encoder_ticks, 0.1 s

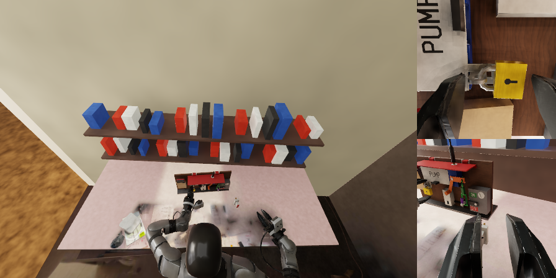R joints 43 -64 -34 -16 76 -13 43, 236 -267 184, 84 53 -4, 53 -84 0, 21. L joints -58 52 -79 -19 0 63 38, 391 108 81, 99 -12 -1, -1 0 -100, 59. Camera -69 12 1021, 70 1 -72, 4 -100 3
2541,1317,1661,1866,2918,1904,2538,21,1386,2640,1144,1834,2053,2761,2475,59

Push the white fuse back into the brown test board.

2541,1317,1661,1866,2918,1904,2538,21,1387,2643,1147,1832,2054,2751,2480,60
